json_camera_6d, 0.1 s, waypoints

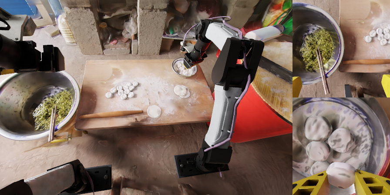R 245 -178 753, -7 42 91, 88 -41 26, 26. L -288 -81 356, -11 7 99, 99 -9 12, 94. Camera 601, 7 -50 -86
{"right": {"position": [0.245, -0.178, 0.753], "rotation": [-0.478, -0.811, 0.338, 0.876, -0.409, 0.257], "gripper": 0.026}, "left": {"position": [-0.288, -0.081, 0.356], "rotation": [-0.097, -0.994, 0.059, 0.989, -0.089, 0.119], "gripper": 0.094}}

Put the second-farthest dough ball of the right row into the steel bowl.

{"right": {"position": [0.246, -0.172, 0.766], "rotation": [-0.466, -0.817, 0.341, 0.881, -0.392, 0.265], "gripper": 0.025}, "left": {"position": [-0.288, -0.081, 0.356], "rotation": [-0.097, -0.994, 0.058, 0.989, -0.090, 0.120], "gripper": 0.094}}
